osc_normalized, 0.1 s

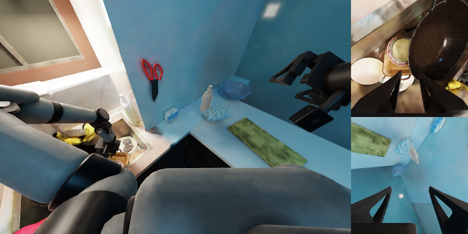R 324 -254 441, 79 1 -62, 30 87 39, 89. L 320 432 33, -26 38 -89, -10 90 42, 39. Base. Camera 63 61 591, 70 -1 -72, -1 -100 0

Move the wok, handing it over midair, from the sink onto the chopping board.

[0.000, 0.000, 0.000, 0.000, 0.000, 0.000, -0.98, -0.034, -0.012, -0.023, 0.015, 0.017, -0.028, 0.13, 0.000, 0.000, 0.000]
